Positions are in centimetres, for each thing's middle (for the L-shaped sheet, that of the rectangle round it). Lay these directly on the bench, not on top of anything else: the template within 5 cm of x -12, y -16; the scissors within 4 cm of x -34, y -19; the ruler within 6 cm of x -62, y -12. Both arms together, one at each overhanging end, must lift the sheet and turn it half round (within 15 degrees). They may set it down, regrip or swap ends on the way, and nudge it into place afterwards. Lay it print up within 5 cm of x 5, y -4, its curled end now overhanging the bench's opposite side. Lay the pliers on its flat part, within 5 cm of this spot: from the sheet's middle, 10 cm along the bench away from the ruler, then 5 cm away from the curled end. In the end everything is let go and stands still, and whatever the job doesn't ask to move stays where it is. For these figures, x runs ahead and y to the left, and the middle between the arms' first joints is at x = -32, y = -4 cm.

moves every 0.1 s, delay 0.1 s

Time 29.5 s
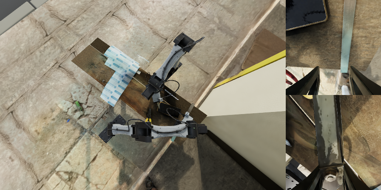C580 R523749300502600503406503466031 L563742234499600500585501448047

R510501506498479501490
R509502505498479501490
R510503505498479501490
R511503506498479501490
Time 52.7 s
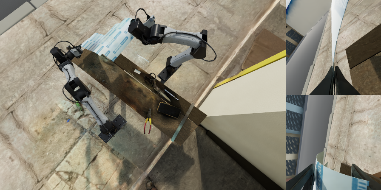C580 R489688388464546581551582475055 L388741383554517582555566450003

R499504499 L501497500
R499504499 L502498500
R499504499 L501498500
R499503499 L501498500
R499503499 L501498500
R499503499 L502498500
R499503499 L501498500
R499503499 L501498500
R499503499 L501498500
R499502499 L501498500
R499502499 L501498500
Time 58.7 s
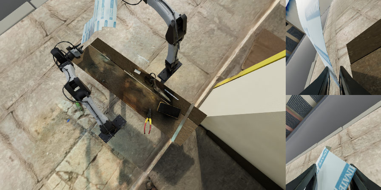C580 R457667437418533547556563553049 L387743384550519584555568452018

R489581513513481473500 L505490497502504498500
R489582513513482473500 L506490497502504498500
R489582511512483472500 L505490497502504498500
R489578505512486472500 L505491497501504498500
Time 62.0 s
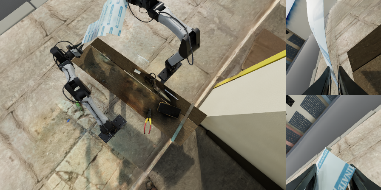C580 R477672422427521565558569543049 L390738384556515581552571451013

R517531469497507498500 L495506500496496498504
R516531469497507499500 L494505500497497498500
R515531468497507499500 L495505500498497499504
R515531468497508499500 L495505499498498499500
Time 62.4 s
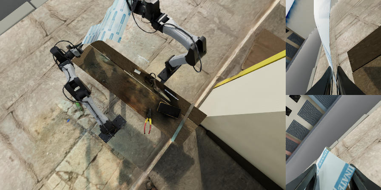C580 R483676413432519571559571538049 L389738384555516582553569451009

R515531469497508499500 L496505499498498499504
R515531470497508499500 L497505498
R514531470496508499500 L498504498499499500504
R514531470497509499500 L498504498
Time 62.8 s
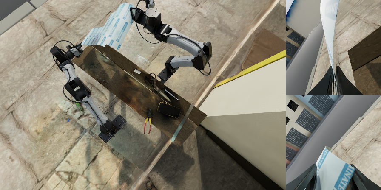C580 R488680402439517577560574532048 L389739384554516583554569451006

R513530472497509499500 L498504498499500500504
R511529476496508499500 L498503498
R509525485496506498500 L499503498
R508522488497505498500 L498502499501500501504
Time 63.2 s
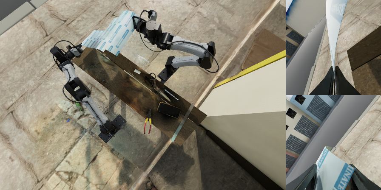C580 R491684393444515581559576527048 L389739384554516583554568451004

R508520489498505499500 L498502499
R507520489497505498500 L498502499
R507519493497505498500 L498502499
R506517494498504499500 L498502499
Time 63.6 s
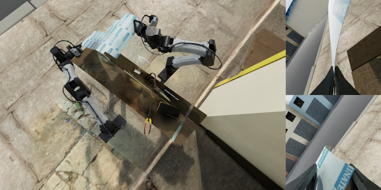C580 R492685389447515583559577524048 L389739384554516582554568451003

R506518494498504499500 L499502499
R506518494498504498500 L499502500
R506517494498504498500
R505516497497503498500
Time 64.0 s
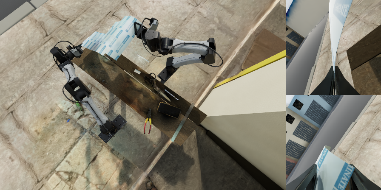C580 R493687387449514585559577523048 L389739384555516582554569451003

R504515499497502499500
R504513501498501498500
R503513501
R503513501498501498500
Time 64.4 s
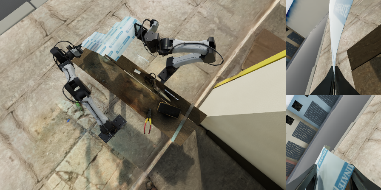C580 R493687386450515585559578521047 L389739384554516582553569451003

R503513501498501498500
R502511501
R502508501
R501506501
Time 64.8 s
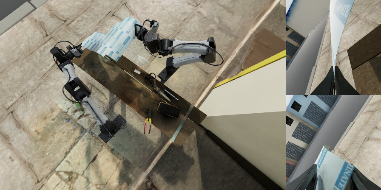C580 R494689386450516585558579519047 L389740384554516583553569452003

R500504501
R500503500
R499503500
R499502500
R499502500
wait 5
R500501500501500498540
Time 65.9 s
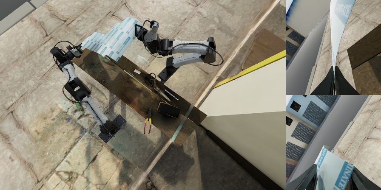C580 R494691386451517586561577520057 L388740384553516583553569452003

R500501500501500498540
R498494499499499504528 L502499499
R498488499498499509509 L504499499
R499488499498500510505 L503499499
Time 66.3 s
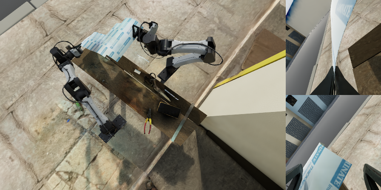C580 R494694386452520586567571521095 L388740384553516583553570452003

R499489500498500509500 L503500499
R499491500498501508500 L503500500
R500492500499501506500 L502500500
R501492501500501505500
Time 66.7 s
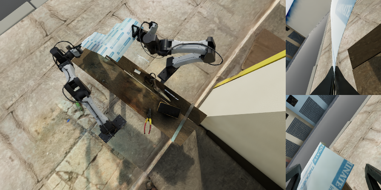C580 R493693386451519585564575520095 L388739384554516583553569452003

R501493501500501503500
R501494501
R501495501
R502496501 L497501501
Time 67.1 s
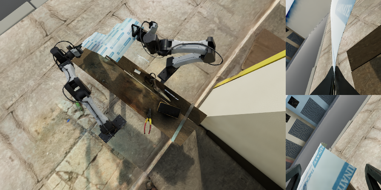C580 R493692386450518584562576520095 L390739384556515581553569450003

R502498501 L493501500499497501500
R502498501 L491501500499496501500
R502499501 L491501501499496501500
R502499501 L493501501499497501500
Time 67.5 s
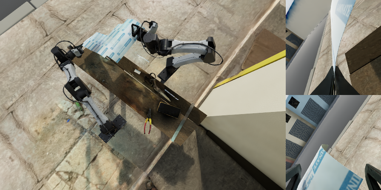C580 R493692386450518585562576520095 L391739384557515581553568450003

R502499501 L494501502500497501500
L495499502500497502500
L495499502
L497499501
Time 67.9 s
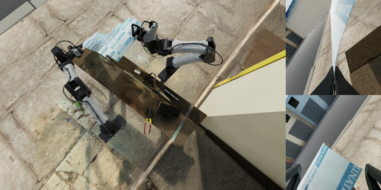C580 R493692386450519585562576520095 L390740384555516582554568450003

L498498500
L499498500
L499498499
L499498499
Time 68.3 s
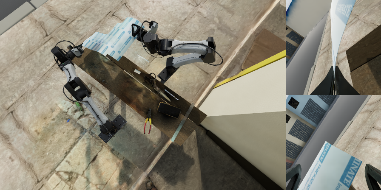C580 R493692386450518585562576520095 L390740384554517582554568450003

L499498499
L499498499
L499498499
L499498499
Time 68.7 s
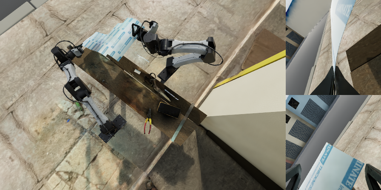C580 R494692386451519585562576520095 L390740384554517582553568450003

L499498499
L499498500
R506496498 L500497500
R512492496 L500497500
R517486494 L500497500
R520484494 L500497500
R520484493 L500498500
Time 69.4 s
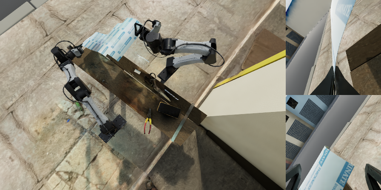C580 R500689386452519586564575519095 L390740384554517582553568450003

R520485492 L500497500
R517483492499499503500 L500497500
R516482493499499503500 L500497500
R505472497497496506500 L500498500
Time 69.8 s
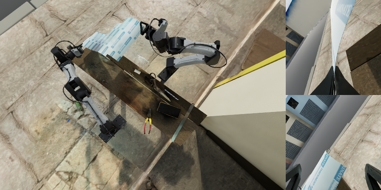C580 R508681384451518585562576520095 L390740384554517582553569451003

R494467501495494507500
R477460507494488505500
R461460511494483501500
R451473513496479495500
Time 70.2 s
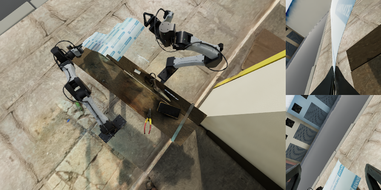C580 R508666388449516584555582518095 L390740384554517582553569451003

R447487513498476490500
R448494513499475488500
R451498516501475488500
R454503519503476487500
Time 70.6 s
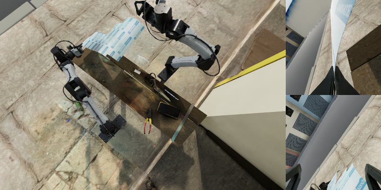C580 R495661396439524576560576524095 L390740384555517582553569451003

R457508519503477487500
R461508520504478488500
R464511522505478489500
R467514524505479489500
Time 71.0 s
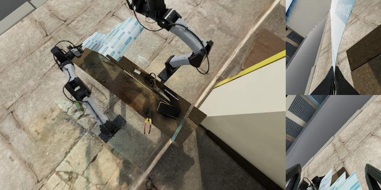C580 R484664408432532566566566537095 L390740384555517582553569451003

R470519525505479489500
R472520525506479490500
R473522526506479490500
R478516515504483493500
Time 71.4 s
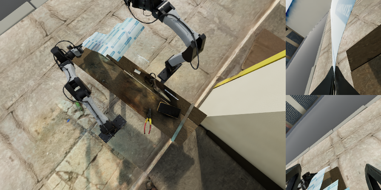C580 R479671419427538557567557548095 L390740384555517582553569451003

R481518515505483494500
R483519519506483495500
R483524527506482494500
R484523517503485495500
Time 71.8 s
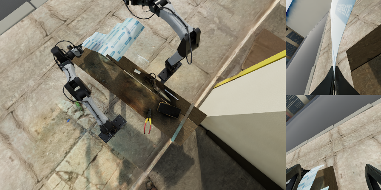C580 R476676426424540551565551557095 L390740384555517582553569451003

R485524516504484495500
R487523517506483496500
R488528525507482496500
R489527516504485496500
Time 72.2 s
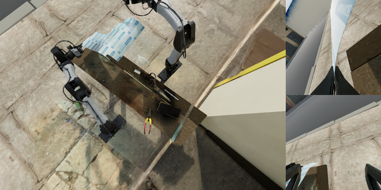C580 R474684434421542544561544566095 L390740384555517582553569451003

R489528514504484497500
R489526515506482498500
R490532521507481498500
R491529513505484498500
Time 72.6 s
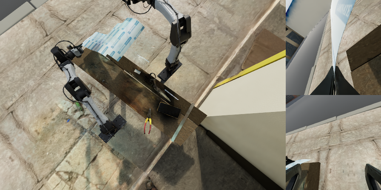C580 R474694443418545536554538575095 L390740384555517582553569451003

R491531510505483499500
R491529511508482500500
R492536517508481500500
R494532510505485500500
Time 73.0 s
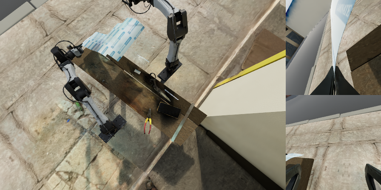C580 R473701448415544530546532583095 L390740384555517582553569451003

R493534507506483501500
R492533507509482503500
R492539509509481502500
R492547507508480502494
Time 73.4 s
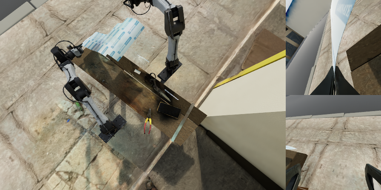C580 R472714453412543521534524591094 L390740384555517582553569451003

R490546506510478503494
R490538502510480504488
R489538499511479505488
R487539497513478507488
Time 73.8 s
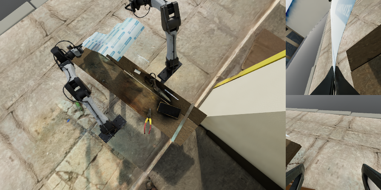C580 R471725456410541512520517596080 L390740384555517582553569451003

R488532496510482506488
R486537492510481507488
R482537491512480508488
R485529490509483507488
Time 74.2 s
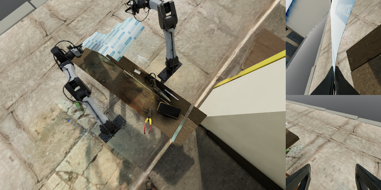C580 R467734458406535503505503600062 L390740384555517582553569451003

R481533484509482507488
R475532482512480508488
R466533477514477509492
R460536470513476509500
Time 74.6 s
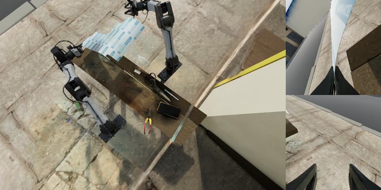C580 R463743457405531494491491599046 L390740384555517582553569451003

R469527473510481508500
R469521472509482508500
R467517472510482509500
R470517474508484508500
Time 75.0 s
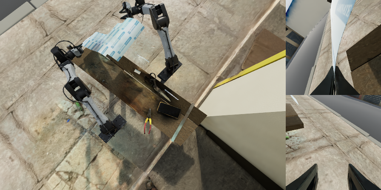C580 R451748451405526482475474593045 L390740384555517582553569451003

R466520467507483507500
R464519465507483507500
R464517465507483507500
R463514462506483507500
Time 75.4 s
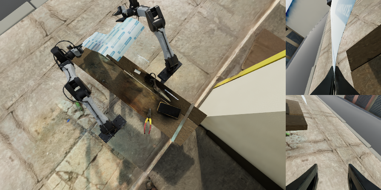C580 R440750444407524472465463586045 L390740384555517582553569451003

R464512461506484507500
R464512460505484507500
R475513468503487505500
R476512467502488504500
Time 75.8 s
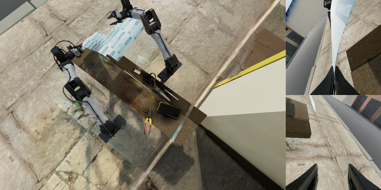C580 R429749436409521464458453577045 L390740384555517582553569451003

R475510465502488504500
R471509462503487505500
R476512466501488504500
R478512465500489503500
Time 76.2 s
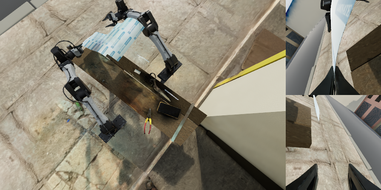C580 R421747429411520458455446571045 L390740384555517582553569451003

R481512468500490503500
R483510470500490503500
R484510471500491502500
R487512473499491501500
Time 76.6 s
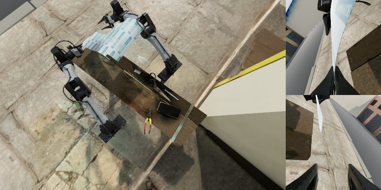C580 R416745423413518454453442566045 L390740384555517582553569451003

R490515476498492500500
R493516478497493500500
R494518479497494500500
R494518479497494500500
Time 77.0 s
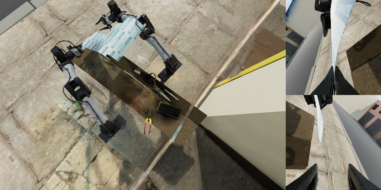C580 R412743420414517452452438562045 L390740384555517582553569451003

R494518479496493499500
R495518479496494498500
R495518480496494498500
R497518483496494498500
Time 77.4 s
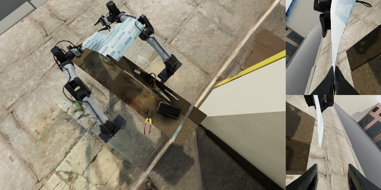C580 R411743418415517451452438561045 L390740384555517582553569451003

R498518485496495499500
R500519486496495499500
R500520486495495498500
R501521486495495497500
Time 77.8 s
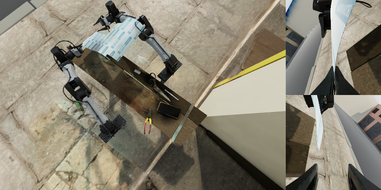C580 R410742417415517450452437561045 L390740384555517582553569451003

R501521486495495497500
R501518488496496498500
R500510491497497500500
R501503495
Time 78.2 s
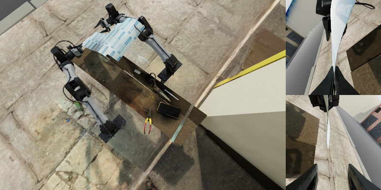C580 R410747414417517447449439561045 L390740384555517582553569451003

R502502498
R502504499
R501503500
R501502501
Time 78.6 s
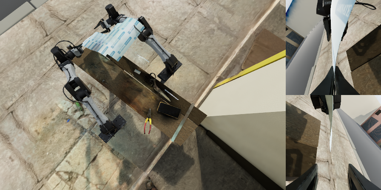C580 R411747414418516446448440561045 L390740384555517582553569451003

hold
hold
hold
hold
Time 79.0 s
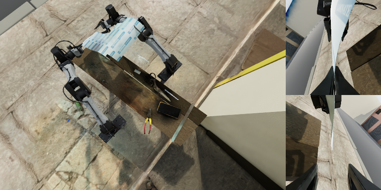C580 R411748414418516446448441562045 L390740384555517582553569451003

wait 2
R499494496500499501500
R498489490499497501500
R495485484498494502500
R491478479498492504500
R488479479498492505500
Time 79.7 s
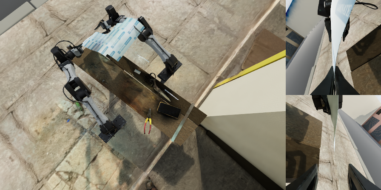C580 R410748411419515443446442561045 L390740384555517582553569451003

R486481483498492505500
R488486488498494504500
R491494491498495502500
R492499492497496501500
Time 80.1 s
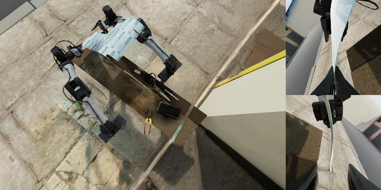C580 R407743406423510437445440559045 L390740384555517582553569451003

R492498492498496501500
R491497491498496502500
R491495491499496502500
R493496493499497501500
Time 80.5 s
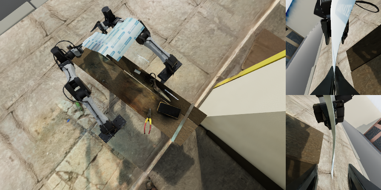C580 R405744404424507435444441558045 L390740384555517582553569451003

R495496495
R497496497
R497496498
R497497498500499501494
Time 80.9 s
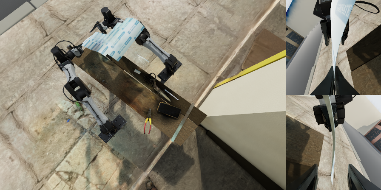C580 R404744404425507434444441558044 L390740384555517582553569451003

R497496498500499501494
R498498498500499500488
R498498498501499501488
R499499499501499501488
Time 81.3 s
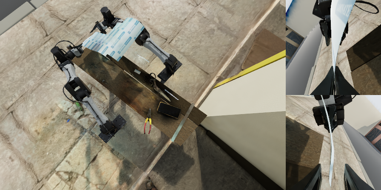C580 R404743404425507434443441558028 L390740384555517582553569451003

R500500500501500501488
R501502500501500500488
R501502500500500500489
R501501500501500500491
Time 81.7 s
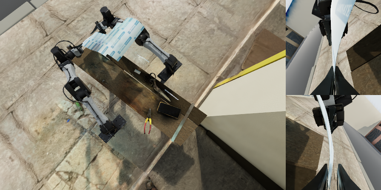C580 R404743403426507433443441557010 L390740384555517582553569451003

R500501500500500500493
R500500500500500500495
hold
hold
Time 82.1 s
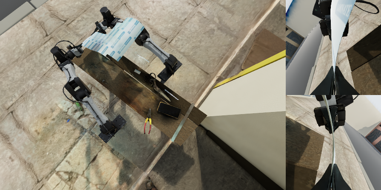C580 R404743403426507433443441557003 L389739384554517582553569451003

hold
R500500502500501500504
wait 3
L501502500
L501502500
